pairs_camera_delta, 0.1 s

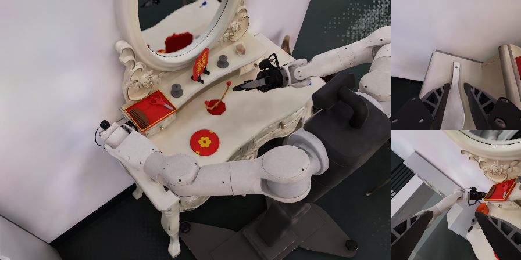R 167 -150 1203, -93 25 -26, -28 -3 96, 74. L -318 21 1374, -21 -7 97, 66 -74 9, 25. Camera 1357, 0 -52 -85

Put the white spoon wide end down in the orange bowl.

R: position x=+0 y=+0 z=+0 grip=+1 | L: position x=-1 y=+1 z=+6 rotation rx=-0.2 ry=+0.0 rz=+0.0
